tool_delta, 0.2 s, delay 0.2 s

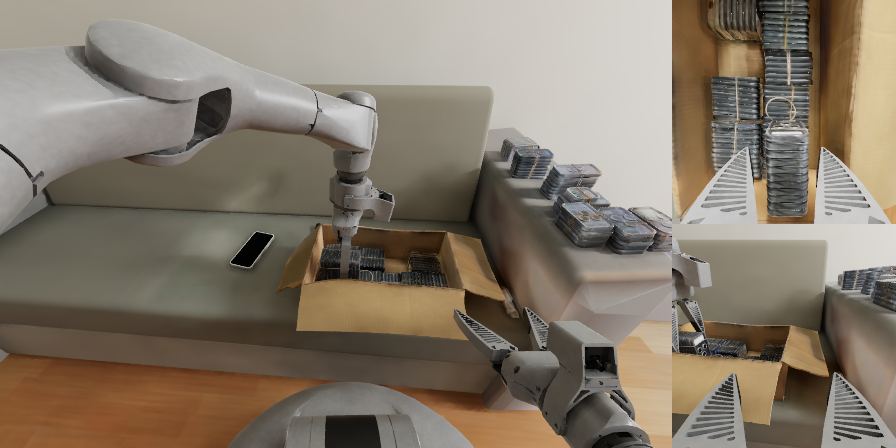R 290 450 297, 1 38 92, 100 -2 0, 119. L 21 505 499, -4 100 0, -10 0 -99, 89. Base. Camera 629, 0 61 79, 100 1 0

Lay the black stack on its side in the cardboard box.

R500500500500500500499 L497502438499500500501 B500500500
